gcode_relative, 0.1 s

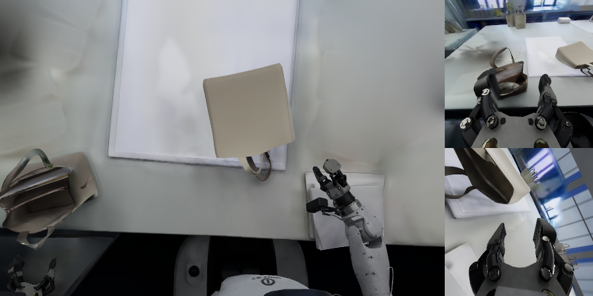R 421 -222 159, 84 54 -5, 33 -43 84, 58. L 182 593 402, 99 -8 -15, -9 -100 -3, 80. Camera 394 149 1598, 6 -4 -100, -1 -100 4

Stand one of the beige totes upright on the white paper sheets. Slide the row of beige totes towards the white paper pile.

T1 G91 G1 X4.1 Y11.2 Z-1.7 A-2.7 B-1.8 C0.8 S43.9
T2 G91 G1 X-4.6 Y7.3 Z-9.8 A-0.3 B-0.3 C0.6 S68.8
